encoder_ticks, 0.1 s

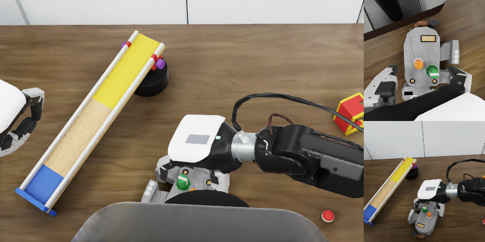R joints -50 -30 63 -18 -26 7 33, 343 26 80, -22 19 -96, 40 91 9, 93, tips -5 81 187, -4 193 181, -14 122 115, -33 124 111, -52 127 109. L joints -2 44 16 -46 32 6 -51, 374 254 258, 41 -24 -88, 75 -45 48, 0, tips 8 139 169, 7 154 171, 17 123 114, 36 124 110, 55 127 108. Camera -5 -6 864, 52 5 -85, 0 -100 -6
1481,1708,2764,1840,1758,2130,2427,93,-5,81,187,-4,193,181,-14,122,115,-33,124,111,-52,127,109,2021,2548,2227,1522,2413,2121,1464,0,8,139,169,7,154,171,17,123,114,36,124,110,55,127,108

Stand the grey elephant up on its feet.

1488,1710,2771,1844,1750,2129,2425,99,-5,81,187,-4,192,181,-14,122,115,-33,124,111,-52,127,109,2021,2548,2227,1522,2413,2121,1464,0,8,139,169,7,154,171,17,123,114,36,124,110,55,127,108
